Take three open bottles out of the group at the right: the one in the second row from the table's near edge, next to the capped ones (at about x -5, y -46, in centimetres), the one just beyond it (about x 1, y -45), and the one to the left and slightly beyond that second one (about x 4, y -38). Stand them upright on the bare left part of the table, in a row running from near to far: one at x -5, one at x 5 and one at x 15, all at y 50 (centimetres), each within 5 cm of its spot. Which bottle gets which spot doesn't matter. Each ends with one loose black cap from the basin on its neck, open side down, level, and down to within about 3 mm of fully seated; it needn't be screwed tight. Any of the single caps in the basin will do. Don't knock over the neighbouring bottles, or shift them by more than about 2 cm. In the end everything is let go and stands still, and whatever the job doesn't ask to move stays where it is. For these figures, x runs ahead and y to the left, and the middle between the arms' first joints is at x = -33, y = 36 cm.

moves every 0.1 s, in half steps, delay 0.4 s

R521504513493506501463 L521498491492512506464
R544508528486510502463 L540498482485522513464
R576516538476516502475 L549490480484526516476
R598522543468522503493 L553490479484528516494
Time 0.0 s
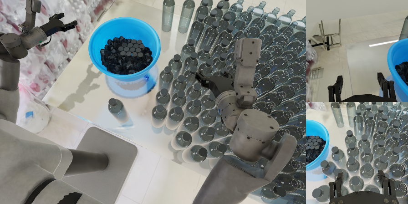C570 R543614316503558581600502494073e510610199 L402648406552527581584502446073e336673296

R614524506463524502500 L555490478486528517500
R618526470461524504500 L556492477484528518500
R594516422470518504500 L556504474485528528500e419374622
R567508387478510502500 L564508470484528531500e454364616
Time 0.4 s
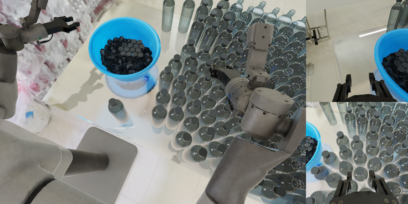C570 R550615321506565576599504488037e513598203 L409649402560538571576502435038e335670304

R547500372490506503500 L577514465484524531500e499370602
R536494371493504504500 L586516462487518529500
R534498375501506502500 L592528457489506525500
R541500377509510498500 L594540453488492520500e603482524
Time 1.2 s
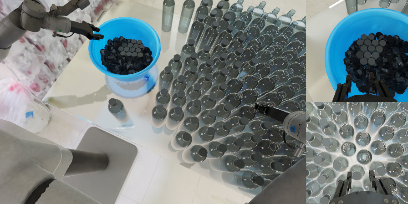C570 R582621285516586549595500468036e511582205 L441654386559571537553500415038e334636338

R562548399546530483500e435518403 L519548505487472519500
R557552409544530484500e441524416 L520548502486474517500
R542546434534524487500e457526442 L514540504487476513500
R522532461519516492500 L511532501489480509500e535464502
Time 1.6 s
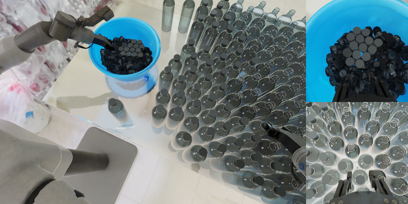C570 R588622273524577559593499464036e506586192 L452665381543583537567499426038e352634339

R506510492511504494500 L504516502494490505500e512468508
R501506494 L498500510
hold
hold
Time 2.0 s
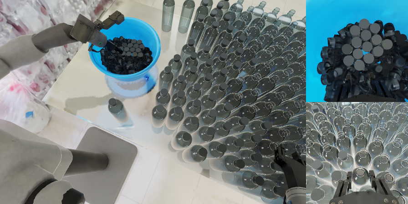C570 R598629259542557570586500449036e497589180 L456675381527590534580499440038e364630338

hold
R502522509 L503516500
R506542516 L504532499
R507552520 L502544499
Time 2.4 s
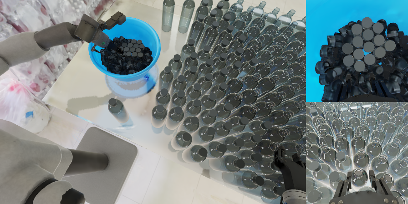C570 R598630258544554572585500448036e496590178 L456676382524591534581500442038e366627339

R508550519 L502542499e492490506
R507544515 L500534500e491480510
R506538511 L493520511
R508528506 L498512510
R507522505 L502508512
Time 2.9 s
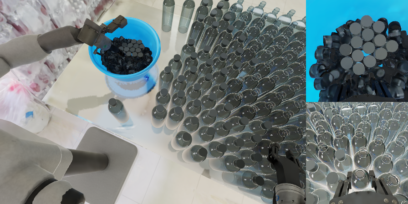C570 R599636261544554572585500448036e497591180 L457680382525591534581500441038e366628338

R505510503 L505504509
R503504500 L505502509e504480505
L504500505e501482504
L498498507
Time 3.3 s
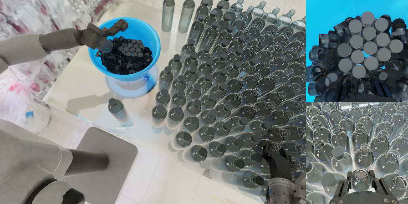C570 R600645264543554572585500448036e500593182 L457686382524591534581500442038e366625339

hold
hold
hold
hold
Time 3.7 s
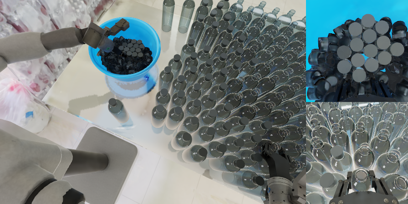C570 R600646264543555572585500448036e500593182 L458686384524591534581500441038e367623340

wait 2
R500500500500502500464 L500500500500500500475
R500500500500502500464 L500500500500500500475
R498500501498500501478 L500500500500500500484
R498500501498500501479 L500500500500500500487
R498500501500500500480 L500500500500500500487
R500500500500500500480 L500500500500500500487
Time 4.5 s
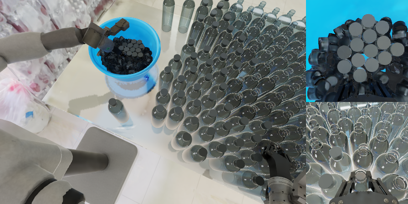C570 R601645264544554571585500447022e500593182 L458686384524591534581500442028e367623340

R500472500 L498474501502504499490
R500446500 L497450503503506497490
R503402503503502497490 L488434507508520491490
R505376503505504496490 L480434507513536487490
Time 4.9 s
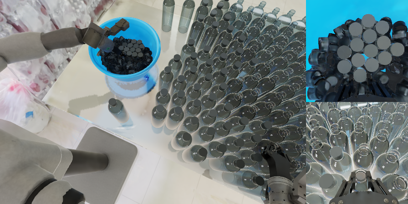C570 R601645264544555571585500447022e500593182 L458686384524591534581500442027e366623340

R504362505505504496490 L465434508514538486490
R504362505505504496490 L464434504513538484490
R505360503505504496490 L454430504513540484490e395462512
R504362505505502496490 L446426504510538484490e392452504
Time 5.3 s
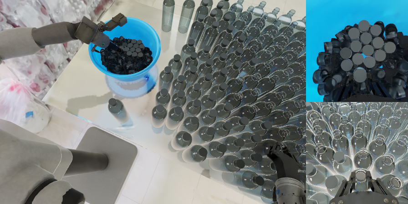C570 R600638263544557570584501446022e499592182 L457679384529589534577500436027e362621342

R502362506505502496490 L422422503510536487490
R502364506505504496490 L408420496508536488490
R483376514506500495490 L393428493505524493490
R464386522507496496490e496460511 L383436488500514497490
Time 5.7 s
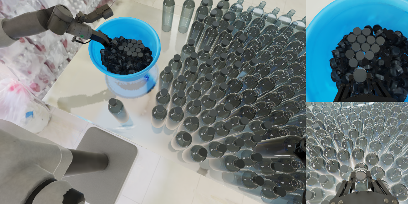C570 R600610263546557568583501444022e500590183 L449664385552580530552499414027e339615345

R430432538507488496490e483484483 L381448482500508500490e395458452
R405474545506484492490 L378454482501506502490e401462444
R391496557508476494490 L385460484503510500490
R391488557508472494490 L393464484502514496490
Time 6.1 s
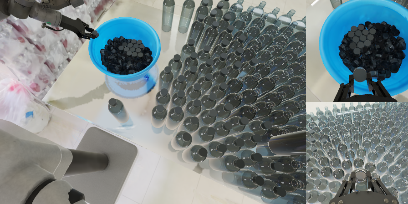C570 R598586265547555569582501443022e503588187 L429649384563575520532499405027e316607341

R398488559506472495490 L409472487502520490490
R399492563506470495490e486496486 L417476491503522487490
R400492567506466495490e493490495 L430484494501522486490
R406498565503464497490 L439486496501522486490
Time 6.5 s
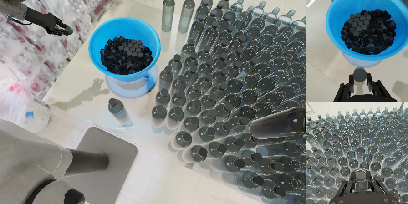C570 R579582275539551577589501454022e500588183 L406640380564575516524500403027e297601330

R404496572504462499490 L453492497500520490490
R401490575506462498490 L462494501500516490490
R402490573504460499490 L480498501501508494490
R402490573504460499490 L491504502
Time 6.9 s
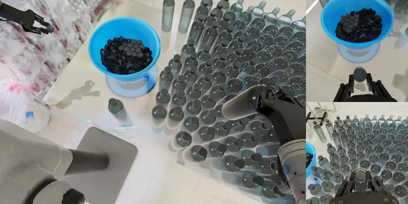C570 R561581287524548584596501473022e497589180 L392636378572569506509500400027e287601320

R402490573506462498490e534510547
R400492573506462498490e539520559
R397496570503462500490
R397496570503464500490
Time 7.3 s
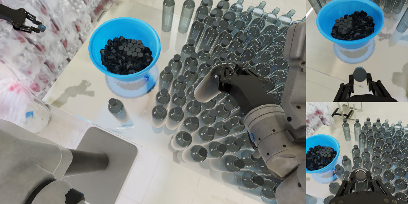C570 R538582303496547588600502504022e503591187 L384634378577564498497500400027e284602317

R393488568506466501490
R389484566507466502490
R389488564506466501490
R392492561503470500490
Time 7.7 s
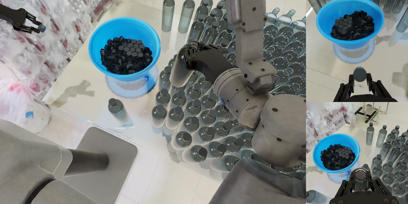C570 R519584318474547584596501529022e512597201 L384634377577564498497500400027e284602317

R392494558502472499490e504496577
R392496558502474499490e499490574
R397500557500478497490
R394502557500478497490
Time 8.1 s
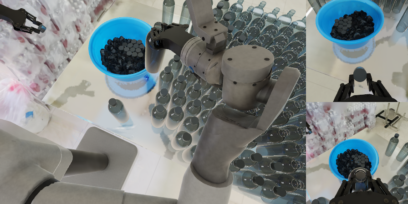C570 R500584330457546578588501548022e517607221 L384634377577564498497500400027e284602317

R393502555500480497490
R393502553500482497490e482484575
R392502551500484497490e479478572
R393504553499484496490
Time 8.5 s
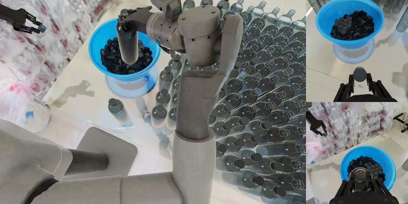C570 R476586344443547567576501564022e517607239 L384634377577564498497500400027e284602317

R392504551497484497490
R392504551499484496490
R392504551500484497490
R392504551500484497490
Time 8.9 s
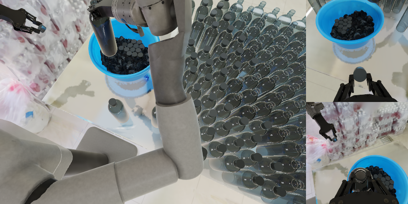C570 R454588355436549559568501573022e512605256 L384634377577564498497500400027e284602317

R393508553500484497490e446464566
R393510553499484496490e440460563
R411538546499486496490
R420562538500488497490
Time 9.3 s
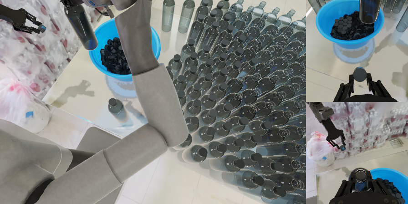C570 R432591365431552550559501581022e503602272 L384634377577564498497500400027e284602317

R450594524499494498490
R473608512
R491610502
R497604500
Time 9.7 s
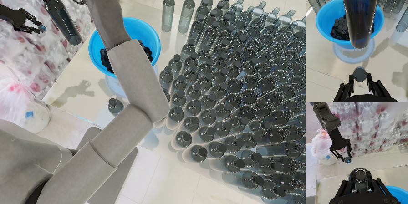C570 R413595374427554543551500586022e493598283 L384634377577564498497500400027e284602317

R499592498
R499584498
R499568498
R500562500
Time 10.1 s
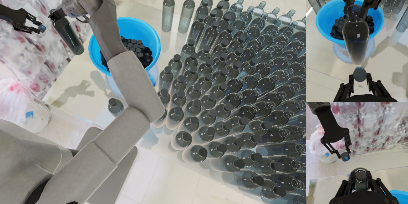C570 R407617377427555540549501587022e491609285 L384634377577564498497500400027e284602317

R498548501
R497540500
R498524501
R500516503
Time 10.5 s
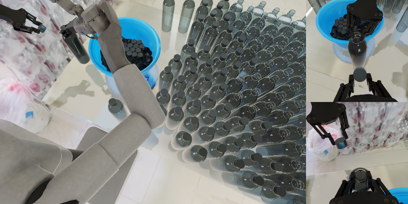C570 R407637377427555540549501587022e492619282 L384634377577564498497500400027e284602317

R500504503
R500496503
R500494503
R500494503
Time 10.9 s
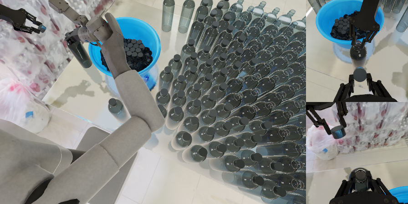C570 R407645377427555540549501587022e491623281 L384634377577564498497500400027e284602317

R500494503
R500494503
R500494503
R500494503
R498494501
R500496500
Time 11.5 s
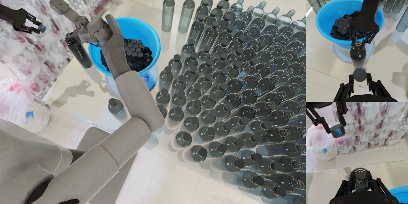C570 R407646377427555540549501587022e491624280 L384634377577564498497500400027e284602317

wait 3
R500498500500498500514
R500500500500498500514
R501502502500500500512
R502510499
R502508499
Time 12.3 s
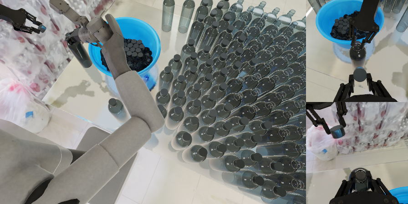C570 R406645377427555540548501587022e491624280 L384634377577564498497500400027e284602317

R502506499
R500506500
R516486492
R532466482
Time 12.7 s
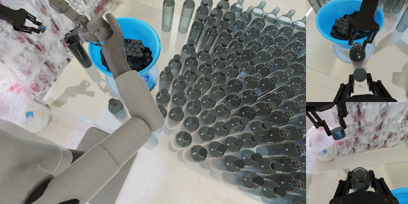C570 R406644377426554540548500588035e491623281 L384634377577564498497500400027e284602317

R557442471502502499500 L518504500
R572432461502504499500 L538508499
R589440454500510497500 L549510493
R597452451499514496500 L547512494
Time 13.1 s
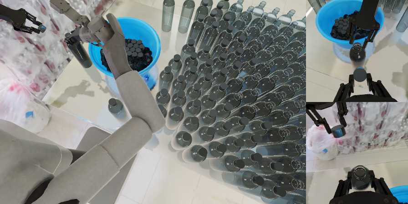C570 R407645377426555540548501588035e492623280 L384634377577564498497500400027e284602317

R587464454499514496500 L540510495
R573468460499512496500 L535508495
R554476468500508497500 L527506495
R542480475500506497500 L523506496
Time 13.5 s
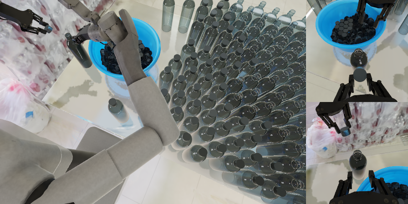C570 R421634369429556542551501586035e502618272 L390635378577564499497501400027e286602320

R520490486 L513502497
R505492496 L506500498
R499496498
R499496498
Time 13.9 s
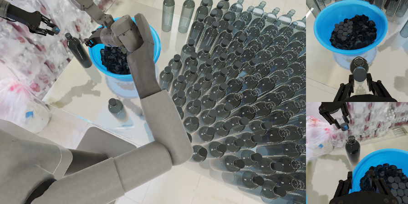C570 R438628361435559548559500581035e510615260 L397637377577564498497501400027e289602323

hold
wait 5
L513510500
L527518501
L532518497
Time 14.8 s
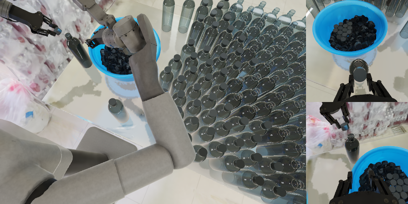C570 R440627360435559548560500580035e511615258 L399638377576564498497500400027e290602324

L530512499
L523508499498500504490
L516506497499500508490
L512502498502500514490
L510500500501500520490
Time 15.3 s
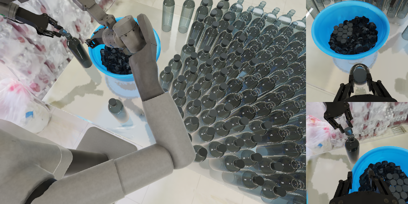C570 R440627359435559548560500580035e511615258 L404640377577564498497501400027e293602327

L508498501501500520490
L507496502501502520490
L504498502502502522490
L506498501502500522490
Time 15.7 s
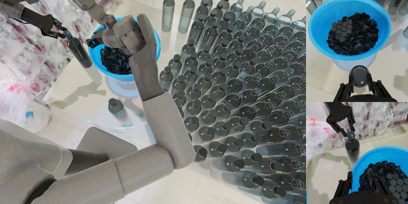C570 R440627359435559548560500580035e511615258 L407641377571570498498499400027e297600330

L504498499502500522490
L503498500502500522490
L498502501501500520490
L497504503501502520490
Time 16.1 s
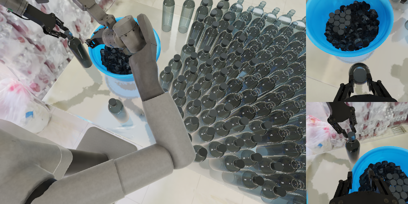C570 R440627359435559548560500580035e511615258 L407641377561579498497499400027e302597334

L494508502500502513490
L496508501
L494510502e496486495
L496512501e496484495
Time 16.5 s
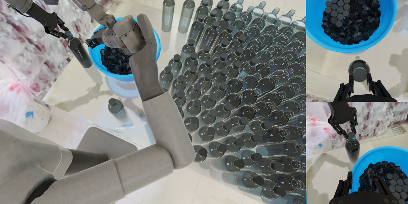C570 R440627359435559548560500580035e511615258 L407642377546589498497499400027e310591338

L494506502
L497504500
hold
hold
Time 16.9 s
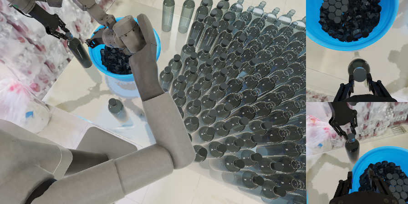C570 R440627359435559548560500580035e511615258 L407644377543590497497499400027e312589338

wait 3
R523500486500504500500 L499502498501500502514
R546500474499508498500 L499502498501500502510
R581502456497516497500 L500478500500500500507
R598502442496518495500 L500448503
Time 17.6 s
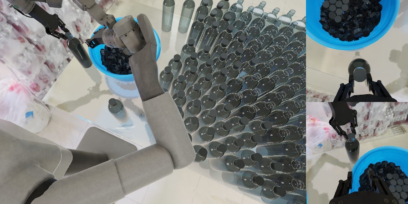C570 R440627359435559548560500580035e511615258 L407644377543590498497500400027e311588338

R614504437495522494500 L520438512502494490500e506472495
R617504431493522495500 L540442516502488480500e504486499
R619504430493522495500 L573488525502484480500
R620502432496522495500 L602526529502484483500
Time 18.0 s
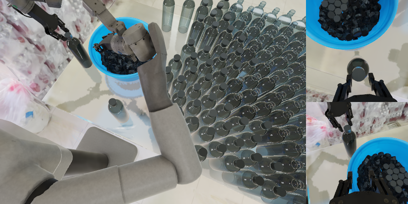C570 R451626353440560552565500576035e514613247 L406642376542591497497499400036e312587338

R621502430496524495500 L612558522498488494500
R621504430493526495500 L610560523498490501500
R620504429495526497500 L604568522499488508500
R621502430496528498500 L599574522497486513500
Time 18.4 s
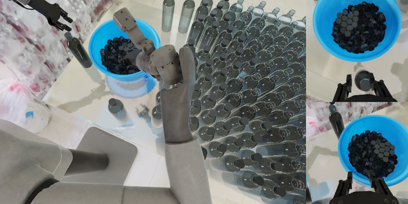C570 R472626341449564557575501566035e517609228 L414634381552585503505501400036e313585338

R624506431496532498500 L579580517496484514500e610518507
R624508431496532498500 L565584516496480511500e598522499
R626508429497534500500 L541582518497478513500
R623506429498536501500e461450447 L529578513496480511500
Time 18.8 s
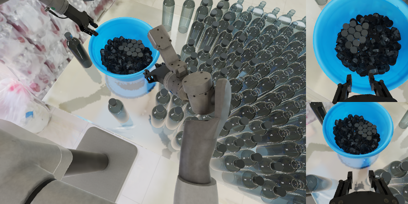C570 R499626325462567564586500551035e514601206 L439649387550586508515501401036e335593345

R626506429498540501500e462450454 L519564507496482508500
R627508428497542500500 L514556504496484508500
R626508429500542500500 L510542502497486505500e533508493
R626506429503544500500 L507532499497490503500e525500492
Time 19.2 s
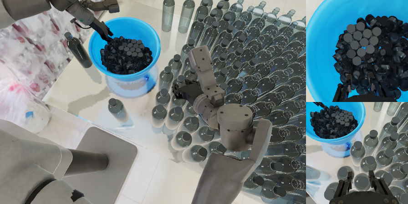C570 R523626311477567570595500530035e507594192 L450665390541590513529500404036e354599346

R625504428504546499500 L499514508501494504500
R623504426504546499500
R621506423504546499500
R620508419504548499500 Le502480499
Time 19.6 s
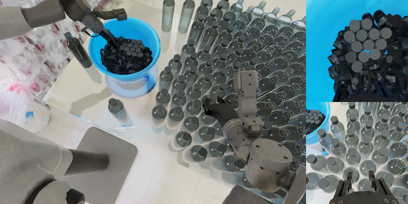C570 R545626299495567574600501506035e501587185 L453675391536592514539498408036e361604344

R613510414504548499500 Le502476499
R608512408505548496500 L498494504
R598514408506546495500
R586514410505544496500
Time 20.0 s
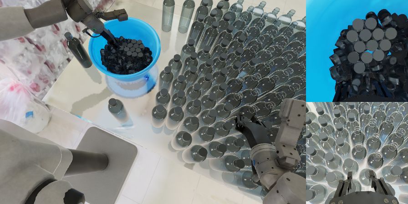C570 R573626282523564573595501469035e497586181 L453678391534593515542499409036e363603344

R572514417505538496500
R562512425505532496500 Le503476497
R550514435503528497500 Le505474496
R542512444502524496500 L497500505
